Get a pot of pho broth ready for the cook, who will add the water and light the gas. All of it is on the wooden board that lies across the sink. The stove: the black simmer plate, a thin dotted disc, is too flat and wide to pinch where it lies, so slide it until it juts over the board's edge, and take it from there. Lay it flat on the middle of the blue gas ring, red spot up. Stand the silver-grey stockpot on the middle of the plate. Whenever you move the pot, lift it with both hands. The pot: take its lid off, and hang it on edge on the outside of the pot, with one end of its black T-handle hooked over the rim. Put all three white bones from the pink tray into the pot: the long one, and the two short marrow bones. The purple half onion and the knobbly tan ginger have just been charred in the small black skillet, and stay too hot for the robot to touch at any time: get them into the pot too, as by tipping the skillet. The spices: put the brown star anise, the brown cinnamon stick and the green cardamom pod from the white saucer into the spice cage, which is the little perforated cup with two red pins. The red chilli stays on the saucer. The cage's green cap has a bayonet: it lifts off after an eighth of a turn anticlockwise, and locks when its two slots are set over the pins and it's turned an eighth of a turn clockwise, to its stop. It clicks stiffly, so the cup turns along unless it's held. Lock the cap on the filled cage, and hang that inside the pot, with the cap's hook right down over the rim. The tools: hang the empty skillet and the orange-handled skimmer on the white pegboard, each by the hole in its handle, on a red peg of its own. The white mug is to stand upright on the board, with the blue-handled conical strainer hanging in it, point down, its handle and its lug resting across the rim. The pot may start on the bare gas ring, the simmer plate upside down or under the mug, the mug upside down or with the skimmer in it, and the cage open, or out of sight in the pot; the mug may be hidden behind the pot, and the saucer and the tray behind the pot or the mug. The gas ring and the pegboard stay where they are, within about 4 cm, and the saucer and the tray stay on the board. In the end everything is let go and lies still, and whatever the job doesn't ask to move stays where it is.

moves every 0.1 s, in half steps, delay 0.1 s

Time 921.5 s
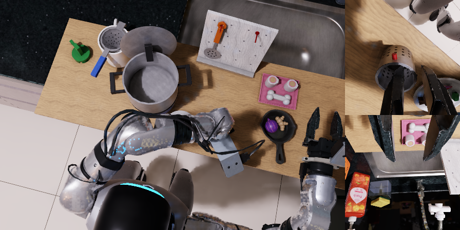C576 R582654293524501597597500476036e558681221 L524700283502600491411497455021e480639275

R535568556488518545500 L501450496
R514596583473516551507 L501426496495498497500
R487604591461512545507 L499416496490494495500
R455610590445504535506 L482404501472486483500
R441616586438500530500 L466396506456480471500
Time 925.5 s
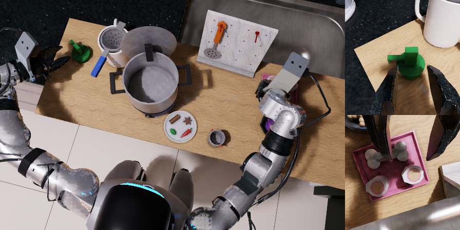C576 R567694321532578554587499451044e548670261 L421688345570538561566499425036e409659276

R493492506 L505488503
R495494504 L505490503
R497496503 L505490503
R497498503 L505488503
L505488503
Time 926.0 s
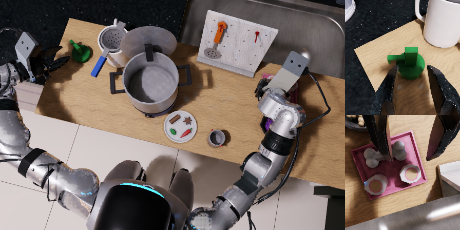C576 R567693322532577555587499451044e548670261 L421688345569538561566499425036e409658276

L505490503
L505488503
L505488503
L505488503
L505488503
L505488503
L505490503
R505510511500500500507 L505488503
R509522523501500502507 L505490503
R515530525 L505492503
R521536521 L505492503
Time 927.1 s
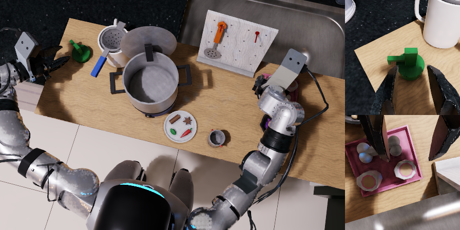C576 R566696325529577556588502452051e547669262 L421688345570538561566499425036e409658276

R518532520 L505492503
R518530518 L505492503
R513520511 L503492503
R511512503 L503492503
R506502500499500498460 L503490503
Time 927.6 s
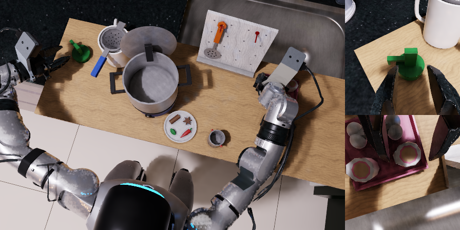C576 R569701328530578556588501452051e545667264 L421688345570538561566499425036e409658276

R504500499499500498460 L503492503
R504498499499500498462 L505492503
R504498499499500498469 L505492503
R504500499499500498469 L505492503
R504500499499502498469 L505492503
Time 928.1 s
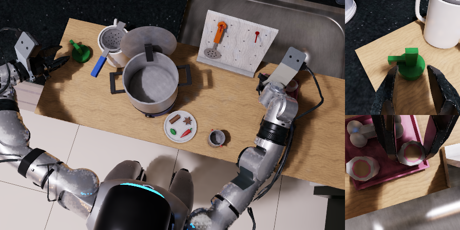C576 R569701329530577556588501452032e545667264 L421688345569538561566499425036e409658276

L505492503
L505492503
L505492503
L505492503
L505492503
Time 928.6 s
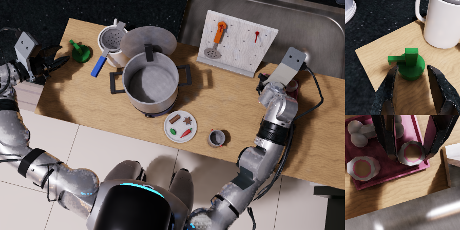C576 R569701328530577556588501452032e545666264 L421688345569538561566499425036e409658276

L505492503
L505492503
L505492503
L505492503
L505492503
L505492503
L505492503
L505492503
L505492503
L505492503
L505492503
L505492503
L505492503
L505492503
L505492503
L505492503
L505492503
L505492503
L505492503
L505492503
R500474500 L505492503
R500450500 L505492503
R497434497498494501490 L505492503
R494438493498490499490 L505492503
R470438490498470494490 L505494503
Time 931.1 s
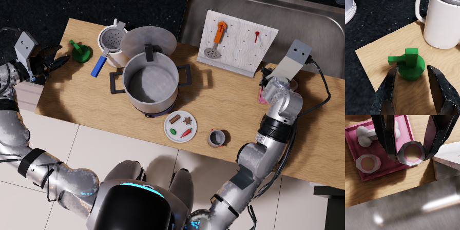C576 R568691330529576558589502454032e544660265 L421688345570537561566499425036e409658276

R441436490503452489490 L504494501
R406426492508432483490 L504494501
R380418495512420484490 L504494501
R359424495511416487490 L502494501
R358432491508422485490 L502494501
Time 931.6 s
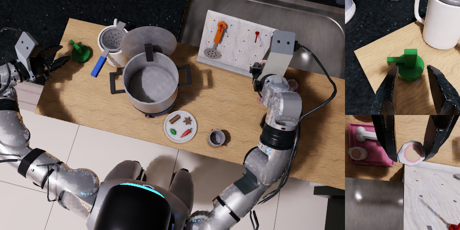C576 R552674329508569572600495494032e545654262 L421688345570537561566499425036e409658276

R357446489506430486490 L502494501
R361454486505436488490 L502494501
R354466486500442494490 L501494502
R354470486497448497490 L501494502
R356484485489462499490e438462522 L501496502
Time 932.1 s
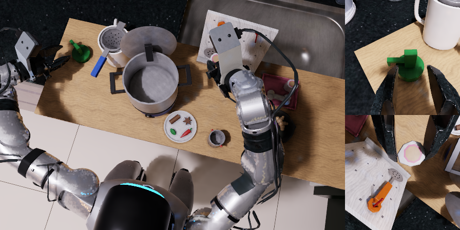C576 R515661327471566569585485550032e538645263 L421687345570536561566499425036e409658276

R356494483486470502490e425462522 L501496502
R365518481475486507490
R370534481469496509490
R396548484467506509490
R422550489472512510490
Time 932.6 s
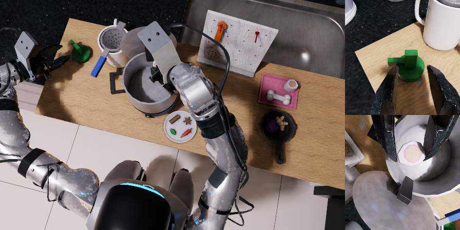C576 R485664324462575555576492564032e522641269 L421687345570536562566499425036e409658276

R458550500482510509490
R472552504488504508490
R488548510493504506490
R486544508
R488526503
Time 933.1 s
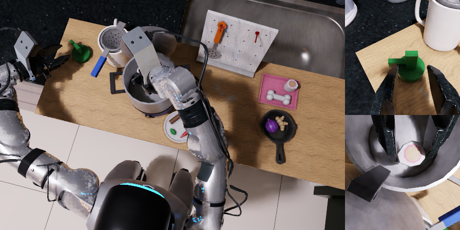C576 R477676324463579548580500560032e515646273 L421687345570536562566499425036e409658276

R494508502
R496498499
hold
hold
R494506500498504507490
R490512501497508511490
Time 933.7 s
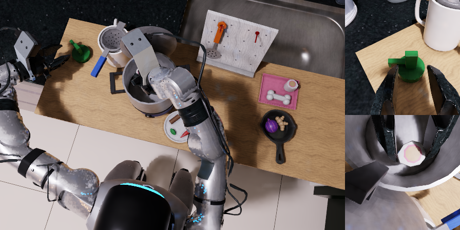C576 R476678325463579549580501560032e515649274 L421687345570536562566499425036e409658276

R490520503499506511490
R486518502500500508490
R491520505
R493520506
R497516505
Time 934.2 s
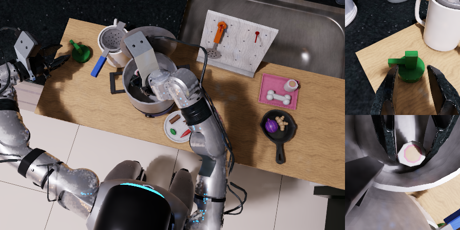C576 R474683326459577549581506558032e517654275 L421687345570536562566499425036e409658276

R499510502
R501502502
hold
R502502501499502498514
R502502501499502498510
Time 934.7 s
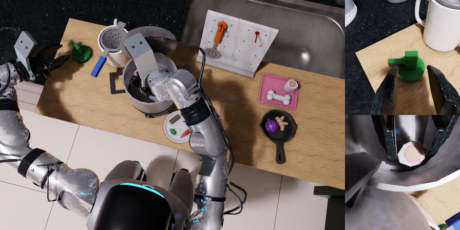C576 R474684326459577549581506558032e517656276 L421687345570536562566499425036e409658276

R502502501499502498508
hold
hold
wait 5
R508478491
R514456483
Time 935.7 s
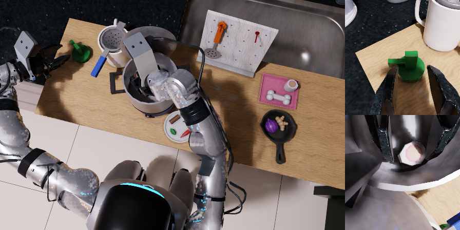C576 R474684326461578549582505557041e516655275 L421687345570536562566499425036e409658276

R516440475
R518440474
R530440487506500507500
R539440499512500507500
R551446510519500507500
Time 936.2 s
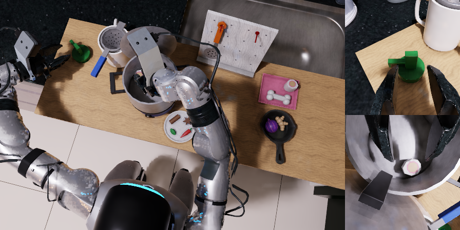C576 R481670323461575553582503557041e520648273 L421687345570536562566499425036e409658276

R557454517520498505500
R579462523523502502500
R600468527527506499500
R622488525526516495506
R635502519525522493506
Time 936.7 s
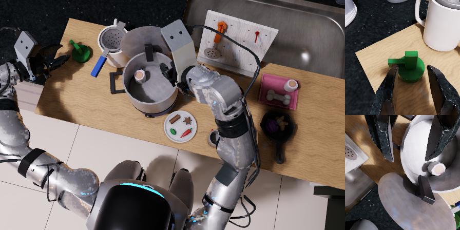C576 R501661328463564567585495552043e533648268 L421687345570536562566499425036e409658276

R635520507517530493506
R634524501515534494500
R624532491510538497500e562532449
R625536485506540500500e557530444
R619546480501544504500
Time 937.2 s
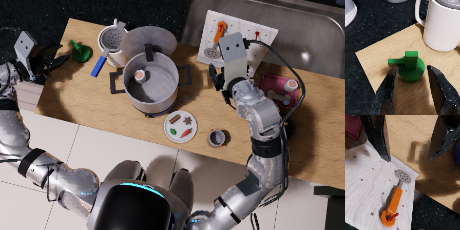C576 R533669327488559580596486525049e549656258 L421687345570536562566499425036e409658276

R613560480497544505500
R618552476498548509505
R616550477501550510505
R616550475500552515500
R618548476503554516500
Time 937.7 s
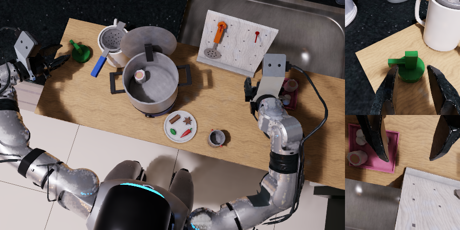C576 R557682322513563577599490492053e555663249 L421687345570536562566499425036e409658276

R605544480503548516500
R597540482504544513500
R574530491505534509500e499526502
R563524496504528505500e496524507
R541510498503518503500
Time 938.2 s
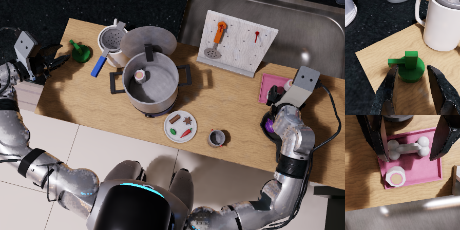C576 R577694318530566569592499460053e557668246 L421687345570536562566499425036e409658276

R524502497502510499500
R510498497
R506496498
R504498499
R504498499
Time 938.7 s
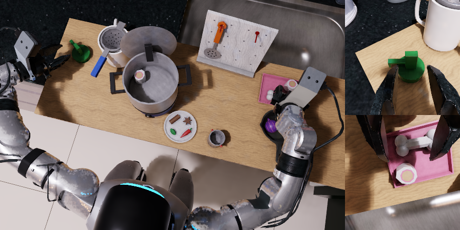C576 R579694318533565568590500457053e557670247 L421687345570536562566499425036e409658276

R504498499
R504496499
R504498499
R504498499
R504498499
R504498499
R504498499
R504498499
R504498499
R504498499
R504498499
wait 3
R510508512
R515516525502500501500
R519526530
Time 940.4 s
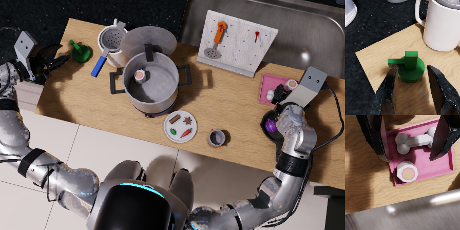C576 R580695320533564569590501457053e556670249 L421687345570536562566499425036e409658276

R520528527
R516526527
R519524524
R514518513
R509508504
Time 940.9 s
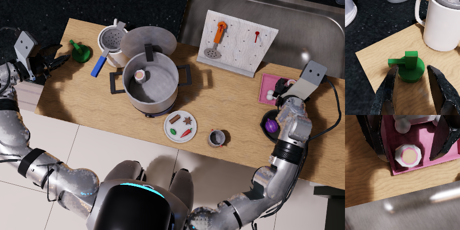C576 R583701326532565569590502456053e553670254 L421687345570536562566499425036e409658276

R504500499499500498460
R500500500499500498460
R501498502499500498460
R499498502499500498469
R500500500499500498469
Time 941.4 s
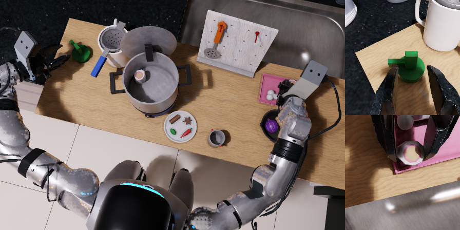C576 R584701326533565569590501456032e553670255 L421687345570536562566499425036e409658276

R498498501499498498469
R497498503
hold
hold
hold
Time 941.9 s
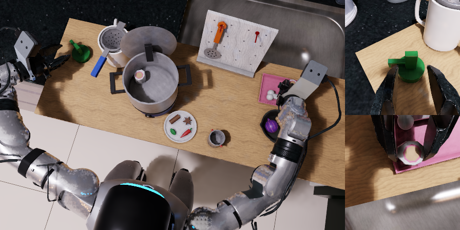C576 R584701326533565569590501456032e553669255 L421687345570536562566499425036e409658276

hold
R500474500
R500448500
R495436497498494501490
R494442493498490501490
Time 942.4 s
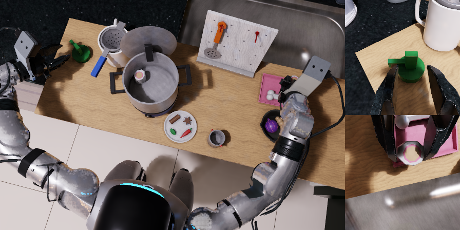C576 R583692327532563571591501458032e553666255 L421687345570536562566499425036e409658276

R462444490499474496490
R431442491500458494490
R386436495504444493490
R358432499506436498490
R348436494504434501490
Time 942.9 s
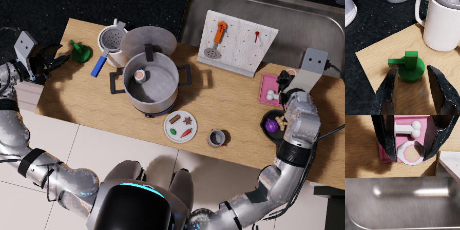C576 R571679326517561578598497481032e553659253 L421687345570536562566499425036e409658276

R346436493503434503490
R349446488499434504490
R348456486493434504490
R346466484490430503490
R353472482490432501490
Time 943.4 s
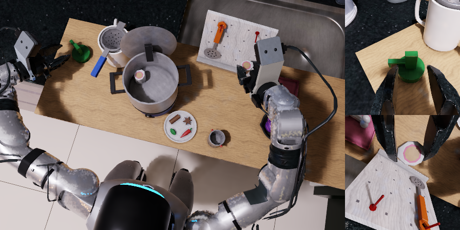C576 R537664325474558577594499533032e550652254 L421687345570536562566499425036e409658276

R357482481490430501490
R355484482490428501490
R357492481491424498490
R360502482493424496490
R368514482497426497490
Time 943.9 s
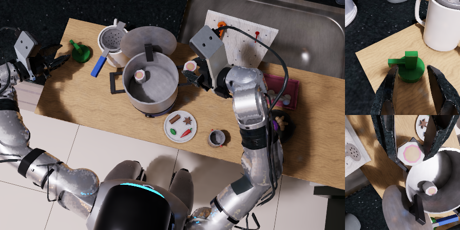C576 R498659320434563541555502584032e537645263 L421687345570536562566499425036e409658276

R383520484499430498490
R405526488502440499490
R423532491504452499490
R454536499504472501490
R472542504501488502490
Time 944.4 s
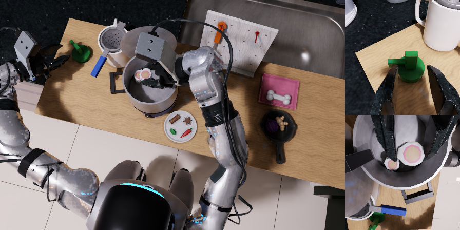C576 R477665317424564511516501599032e524646271 L421687345570536562566499425036e409658276

R481544506
R478546502
R484528501
R489508499
R494496500
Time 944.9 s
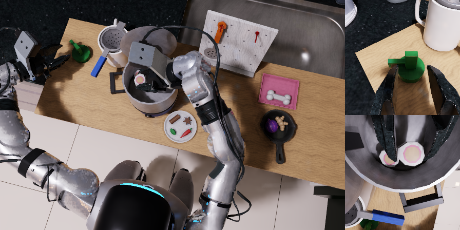C576 R474674317425565509512500599032e524651273 L421687345570536562566499425036e409658276

R496496499
R496494499
R496494499
R496496499
R496496499
R496494499
R496496499
R496496499
R496494499
R496496499
R496496499
R496494499
R496494499
R496496499
R496496499
R496496499
R495496497
R495494497
R496494499
R498494501
R496496499
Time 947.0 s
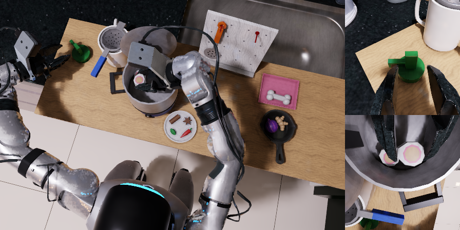C576 R473674317425565509512500599032e524651273 L421687345570536562566499425036e409658276

R496496499
R496496499
R492500494500498506490
R487504489500496506490
R482512489498496507490
R484516494498498507490
